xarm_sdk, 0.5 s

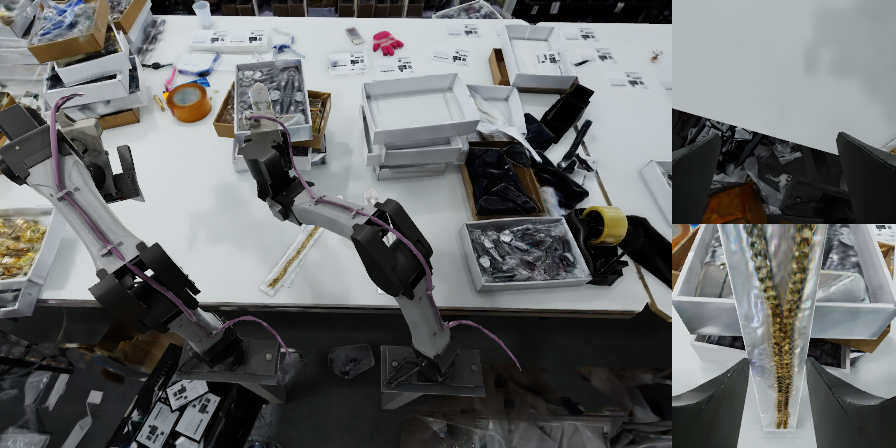R 453 171 210, 97 20 -15, 21 -98 4, 42. L 239 445 270, 49 17 -86, 34 -94 1, 87. Camera -153 -22 878, 51 3 -86, 5 -100 0
right.set_servo_cartesian([452.6, 170.6, 209.9, 163.1, -81.1, 28.8])
right.set_gripper_position(411)
left.set_servo_cartesian([238.7, 445.4, 270.0, 179.4, -30.9, 20.0])
left.set_gripper_position(850)

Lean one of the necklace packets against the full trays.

right.set_servo_cartesian([487.2, 169.5, 197.8, 163.3, -81.2, 27.9])
right.set_gripper_position(276)
left.set_servo_cartesian([238.7, 445.3, 270.0, 179.3, -30.8, 20.0])
